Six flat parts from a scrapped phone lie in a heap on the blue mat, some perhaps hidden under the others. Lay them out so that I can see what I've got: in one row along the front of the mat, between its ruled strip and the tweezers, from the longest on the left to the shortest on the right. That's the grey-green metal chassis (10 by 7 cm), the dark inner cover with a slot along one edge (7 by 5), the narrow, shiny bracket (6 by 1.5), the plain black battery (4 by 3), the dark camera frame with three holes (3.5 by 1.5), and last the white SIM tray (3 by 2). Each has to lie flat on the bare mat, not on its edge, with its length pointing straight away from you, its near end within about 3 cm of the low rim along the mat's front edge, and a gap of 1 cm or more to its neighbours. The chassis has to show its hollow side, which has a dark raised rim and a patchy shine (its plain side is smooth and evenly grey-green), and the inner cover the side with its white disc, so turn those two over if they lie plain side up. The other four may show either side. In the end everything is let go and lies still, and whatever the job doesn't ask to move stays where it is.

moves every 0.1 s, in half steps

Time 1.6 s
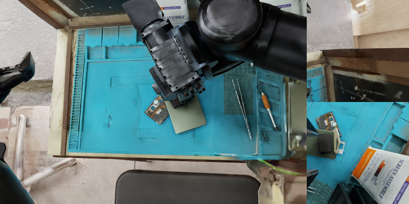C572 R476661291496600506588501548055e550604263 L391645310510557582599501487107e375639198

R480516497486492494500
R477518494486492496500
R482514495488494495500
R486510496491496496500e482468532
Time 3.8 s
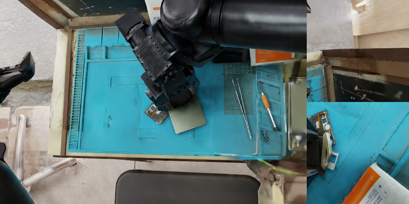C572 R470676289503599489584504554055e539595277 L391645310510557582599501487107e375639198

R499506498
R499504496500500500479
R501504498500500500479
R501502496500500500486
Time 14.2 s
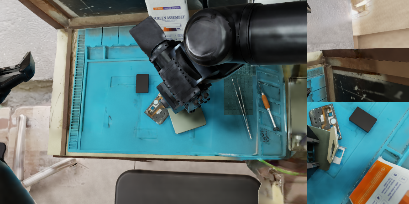C572 R474678287492600501583506556033e549586274 L391645310510557582599501487107e375639198

R500476500
R501458504
R500444508
R500462508
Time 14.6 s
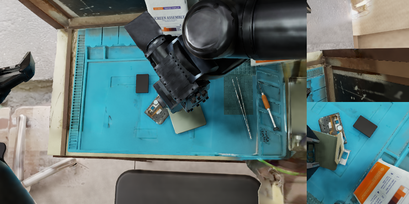C572 R474670287492600500583506556033e550583274 L391645310510557582599501487107e375639198

R500486508
R501498504
R501498504
R501498504
R501498504
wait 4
R504498493499486498500
R508498485499474498500
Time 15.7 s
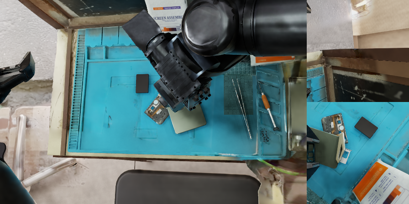C572 R475669287493600500579505561033e550582274 L391645310510557582599501487107e375639198

R512498478501466498500
R516498468501462498500
R517498464501460498500
R517500464501460498500
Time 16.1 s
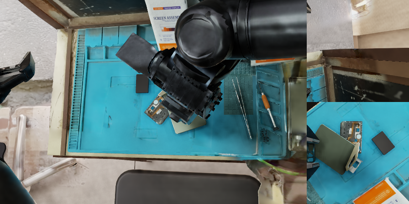C572 R479669281495600500559503581033e550580275 L391645310510557582599501487107e375639198

R517500464499462498500
R519502463499462496500
R519502465501462496500
R517502464501460498500e501512498
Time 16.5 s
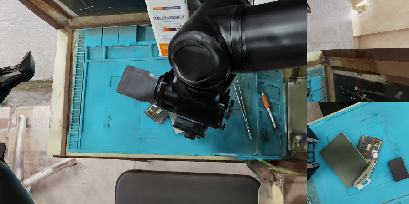C572 R483669275498600501534500594033e550580275 L391645310510557582599501487107e375639198

R516504462499460498500e501512496
R515508458498462499500
R513514465499464498500
R509520473499468498500
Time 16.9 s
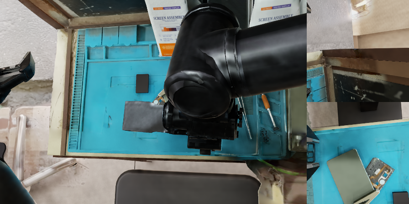C572 R487671270500600502508498600033e550582274 L391645310510557582599501487107e375639198

R504514478498482499500e491486511
R499516484496494499500e489480513
R502516499
R502516499
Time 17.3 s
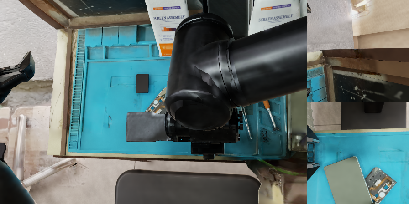C572 R487675268500600501503499600033e548581276 L391645310510557582599501487107e375639198

R501512496
R500512492e493490506
R498514492e492488509
R502512499
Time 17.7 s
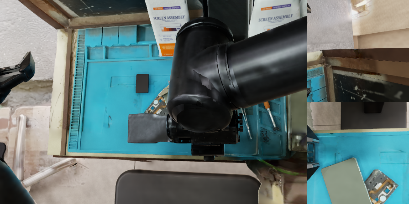C572 R487677267500600500503500600033e547580276 L391645310510557582599501487107e375639198

R500510500
R499508496
R498506494
R500506494
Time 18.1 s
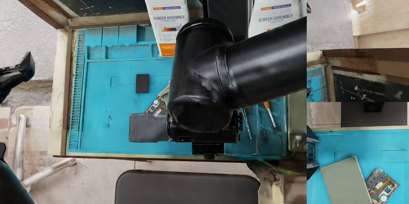C572 R487678268500600501503499600033e547580277 L391645310510557582599501487107e375639198

R498504494498500501514e495492506
R498504492498500501509e495490506
R501500498500498500506
hold
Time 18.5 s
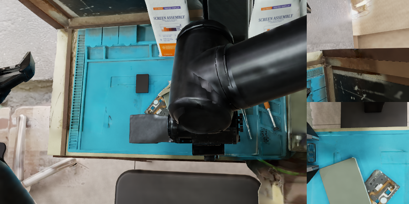C572 R487679267500600500502500600042e546580277 L391645310510557582599501487107e375639198

hold
hold
hold
hold
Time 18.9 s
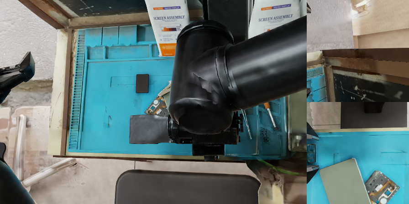C572 R487678267500600500502500600042e547579277 L391645310510557582599501487107e375639198

hold
hold
R500486500
R500472500
R484456525502488501488
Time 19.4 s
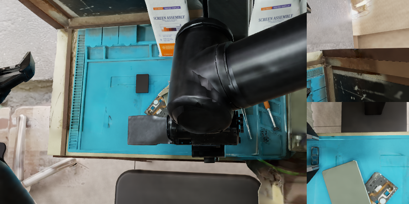C572 R487675267500600499501501600040e546577278 L391645310510557582599501487107e375639198

R470448546502476501488
R455462561503472503492
R452480564503472503500
R455488561502474501500e453460526
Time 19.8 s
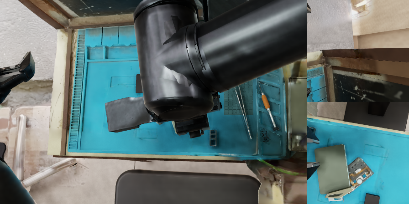C572 R478669277498600499481501598031e540570282 L391645310510557582599501487107e375639198

R458496558502476499500e455462523
R465500554502480499500
R471502544502484499500
R479502535502486499500
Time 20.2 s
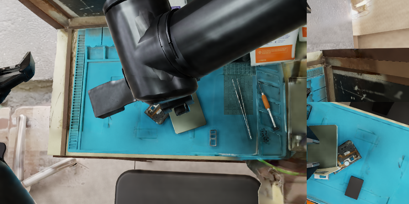C572 R471669287498600499467500595031e532564286 L391645310510557582599501487107e375639198

R484502525500490500500
R487502520500490500500
R487502520502490499500
R490502517502492499500
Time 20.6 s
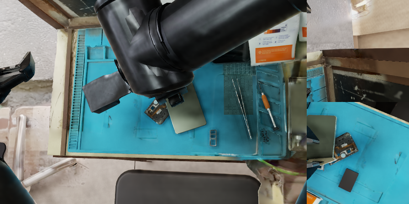C572 R468669291497600499460500592031e529562287 L391645310510557582599501487107e375639198

R492502515500492500500
R493500512500494500500
R495500512500494500500
R493500512501494502500
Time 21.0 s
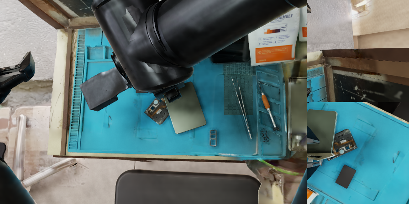C572 R466669293497600498456500590031e527561287 L391645310510557582599501487107e375639198

R493502512502494499500
R496500507
hold
hold
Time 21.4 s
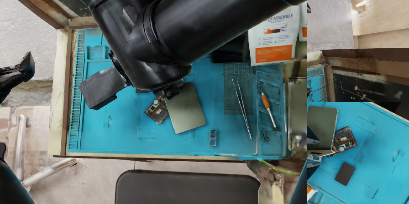C572 R465669294497600499454500589031e526560287 L391645310510557582599501487107e375639198

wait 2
R501516502499500504500
R501530502498500507500
R506534498495502506500
R504530499495502506500
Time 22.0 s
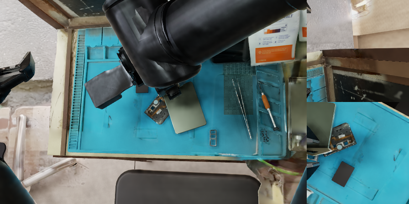C572 R465674294493600497453499588031e528563287 L391645310510557582599501487107e375639198

R504522499
R503516497
R499510498
R499508498
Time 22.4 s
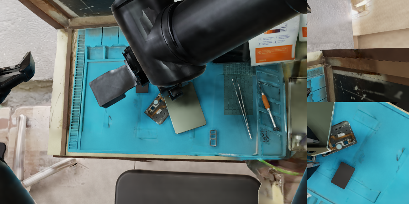C572 R466676294493600496454500589031e528565287 L391645310510557582599501487107e375639198

R499506498500500500476
R499504498500500500476
R499502498500500500485
R499502498500500500494
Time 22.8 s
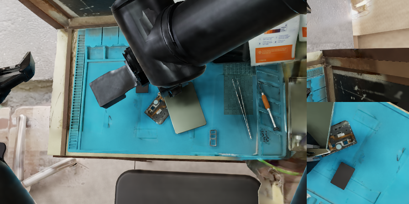C572 R466677294493600496454500589014e528565287 L391645310510557582599501487107e375639198

R499502498500500500494
R499502498498500501494
R499490498
R499478498
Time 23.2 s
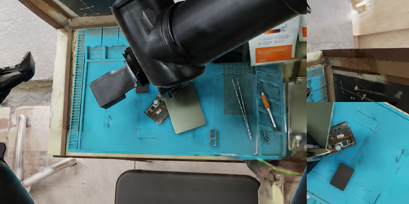C572 R466676294493600495454501589014e528564287 L391645310510557582599501487107e375639198

R501456502
R500442506
R498460509e517482493
R498484507e512498497
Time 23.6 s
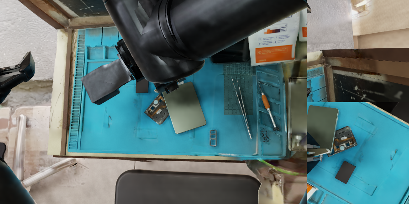C572 R466668294493600496454500589014e530560286 L391645310510557582599501487107e375639198

hold
hold
hold
hold
R496498499500514500490
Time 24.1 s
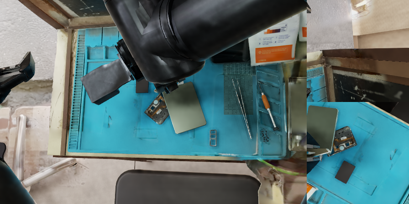C572 R466668294493600496456500590014e531561286 L391645310510557582599501487107e375639198

R492498500500526500490
R482500503500534500490
R478500504500538500490
R474500503498536501490
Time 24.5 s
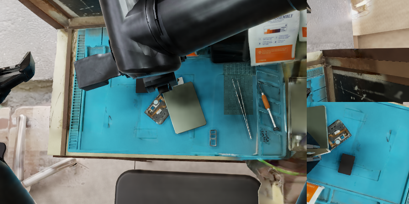C572 R463668295493600498480501598014e529568287 L391645310510557582599501487107e375639198

R473500501498536501490
R474502503500538500490
R473502501498538501490
R473502501498538501490
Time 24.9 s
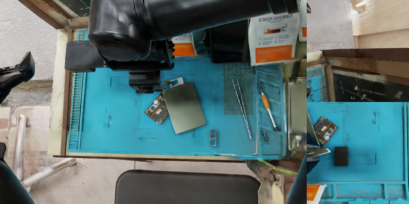C572 R459668295493600499508501600014e526576287 L391645310510557582599501487107e375639198

R474502503498538499490
R475502501498538499490
R478502504500538500490e483500505
R479504506500538500490e487494504
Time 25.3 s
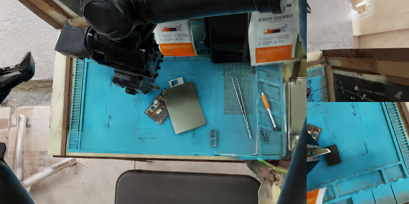C572 R454668295493600499536503593014e523580287 L391645310510557582599501487107e375639198

R486502510501536496490
R484502509499536496490
R483502507499538498490
R484504509501538498490
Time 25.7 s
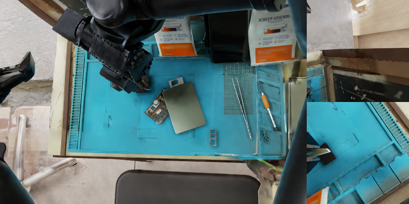C572 R451668297495600501560503580014e521580288 L391645310510557582599501487107e375639198

R485506504499538498490
R484506502499538498490
R484506502499538496490
R485506500497536497490e504532493
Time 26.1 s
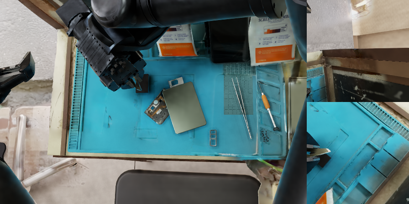C572 R447668298497600502580501560014e522583287 L391645310510557582599501487107e375639198

R483506499498536499490e505536490
R479506498498538501490
R481506499499538498490
R481504499498538499490
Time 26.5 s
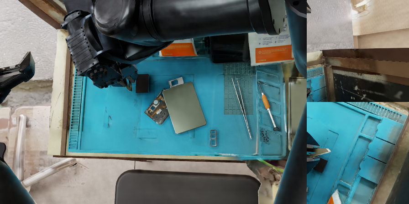C572 R444669298499600501594501535014e522589286 L391645310510557582599501487107e375639198

R480504497498538499490
R480504497498536499490
R478506496498536501490
R482512497500534500490e488504501
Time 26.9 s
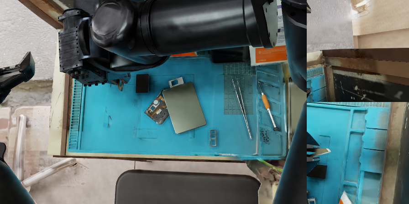C572 R440670299499600501600501507014e521593284 L391645310510557582599501487107e375639198

R486520494498530499490e486502502
R494520500499514498490
R498520501
R500520500
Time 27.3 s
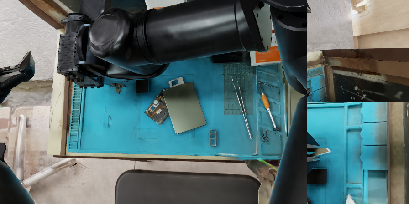C572 R439674299500600500600500497014e520594285 L391645310510557582599501487107e375639198

R499514498
R499510498e493490504
R500512500e491488507
R502510506
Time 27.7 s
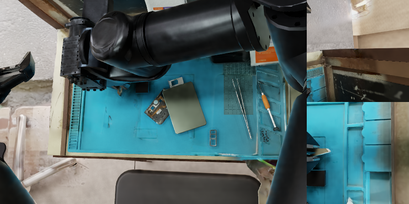C572 R439677298499600500600500497014e519593285 L391645310510557582599501487107e375639198

R501508504
R499506502
R499506502
R500504500
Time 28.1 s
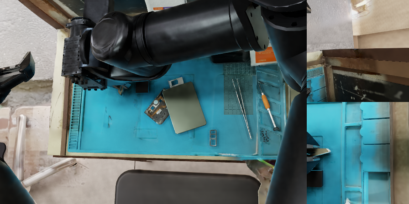C572 R439678298500600500600500497014e518593285 L391645310510557582599501487107e375639198

R500504500500500500514
R500502500502500499510
R500502500502500499507
hold
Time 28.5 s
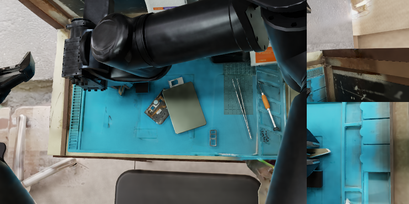C572 R439678298500600501600500497022e518593285 L391645310510557582599501487107e375639198

hold
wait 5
R500486500
R500472500
R519456493501494502540
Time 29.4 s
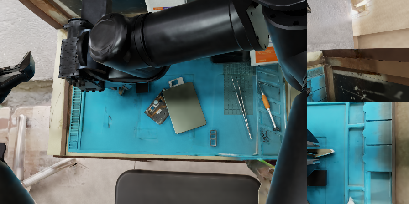C572 R439675297500600500600500499028e520592285 L391645310510557582599501487107e375639198

R539448485501488502540
R555466476499486502540
R563486472501486504529
R561498472501488502517
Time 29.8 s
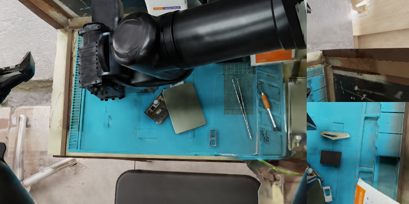C572 R450670291498600500600502509077e531588283 L391645310510557582599501487107e375639198

R560498468499488502507
R562498470501486502500
R560498470501488502500e554476478
R554502472499490502500
